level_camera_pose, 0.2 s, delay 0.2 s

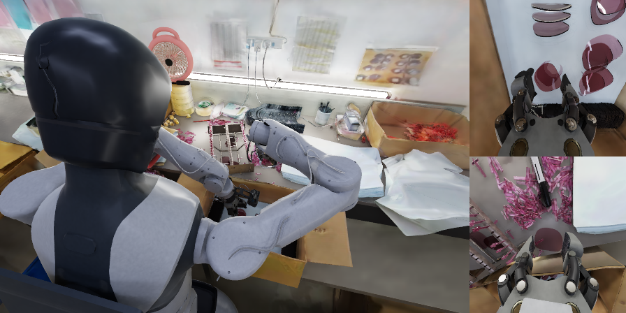R 155 720 673, 18 93 33, 90 -3 -43, 56. L 21 870 495, 37 93 -9, -25 1 -97, 49. Camera 935, 0 71 70, 100 0 0
R539680418518593533590497457056 L505718374537593491475501403049

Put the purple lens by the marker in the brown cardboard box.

R539680418518593533590498457015 L505720374537592491475501403015
